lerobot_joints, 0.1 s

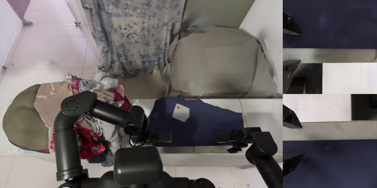R joints 89 -63 -78 -127 7 9 76, 234 -510 24, 1 -4 -100, 100 1 1, 54. L joints 73 167 74 -122 119 51 27, 229 -93 22, 1 -30 -95, -100 -1 0, 55. Camera 20 -28 1103, 45 1 -89, 0 -100 -1
{"right_j1.pos": 88.9, "right_j2.pos": -62.9, "right_j3.pos": -77.8, "right_j4.pos": -126.5, "right_j5.pos": 6.8, "right_j6.pos": 9.2, "right_j7.pos": 76.0, "right_grip.pos": 52, "left_j1.pos": 73.1, "left_j2.pos": 167.0, "left_j3.pos": 73.6, "left_j4.pos": -121.6, "left_j5.pos": 119.3, "left_j6.pos": 50.7, "left_j7.pos": 27.3, "left_grip.pos": 53}

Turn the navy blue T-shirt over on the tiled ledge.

{"right_j1.pos": 89.2, "right_j2.pos": -63.0, "right_j3.pos": -77.2, "right_j4.pos": -126.3, "right_j5.pos": 7.2, "right_j6.pos": 9.2, "right_j7.pos": 75.5, "right_grip.pos": 52, "left_j1.pos": 74.9, "left_j2.pos": 166.6, "left_j3.pos": 74.2, "left_j4.pos": -121.4, "left_j5.pos": 118.7, "left_j6.pos": 51.5, "left_j7.pos": 27.9, "left_grip.pos": 53}
